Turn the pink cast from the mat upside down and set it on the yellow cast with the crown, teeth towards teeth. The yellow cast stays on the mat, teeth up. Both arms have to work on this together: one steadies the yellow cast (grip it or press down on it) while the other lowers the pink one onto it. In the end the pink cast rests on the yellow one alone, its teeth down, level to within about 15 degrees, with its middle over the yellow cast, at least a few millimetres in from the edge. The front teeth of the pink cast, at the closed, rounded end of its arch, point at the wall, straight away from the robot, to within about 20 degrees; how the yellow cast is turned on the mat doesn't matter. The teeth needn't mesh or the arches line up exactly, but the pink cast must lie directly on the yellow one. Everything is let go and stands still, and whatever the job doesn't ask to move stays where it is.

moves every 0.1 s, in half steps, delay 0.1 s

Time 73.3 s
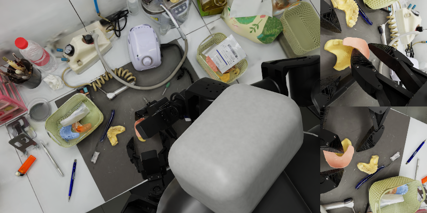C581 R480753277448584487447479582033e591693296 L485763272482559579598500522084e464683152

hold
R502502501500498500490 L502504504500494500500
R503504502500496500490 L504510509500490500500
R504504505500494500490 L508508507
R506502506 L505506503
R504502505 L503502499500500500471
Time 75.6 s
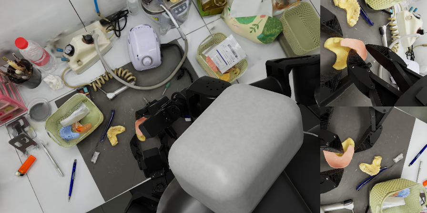C581 R480756278447584487444477580032e594692296 L485764273479559578597500526068e467685153

hold
hold
R498500499502500501515
R498500499502500501515
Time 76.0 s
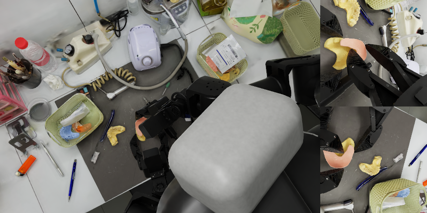C581 R480757278447583487444477580033e594692296 L485764273479559578597500526068e467685153

R501500498500500500512
R500500500500500500505
hold
hold
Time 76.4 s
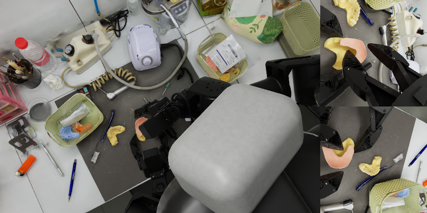C581 R480757278446583487444476579045e594692296 L485764273479559578597500526068e467685153

hold
R511484504
R520468509
R536446533
R546430552
R536446554 L501500498500500500514
